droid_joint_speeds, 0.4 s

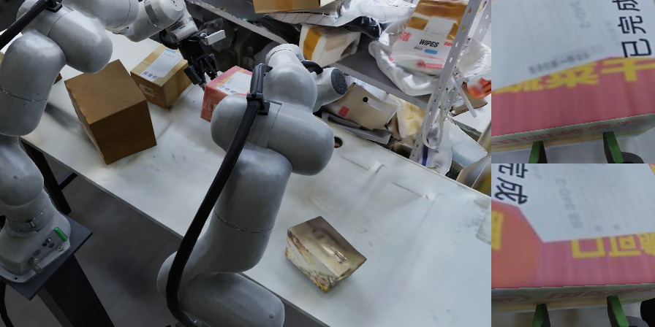R joints 3 30 13 -107 56 136 -119, 628 -14 132, 5 69 -72, 100 2 8, 51. L joints -13 37 18 -92 -53 100 110, 624 155 134, -21 -67 -71, -95 -2 30, 51. Camera -303 -552 1260, 51 32 -79, 54 -84 0

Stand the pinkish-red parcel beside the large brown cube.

[0.16, 0.09, 0.16, -0.03, 0.25, 0.62, -0.35, 0.42, 0.02, -0.12, 0.04, -0.25, 0.03, 0.36, 0.41, 0.41]
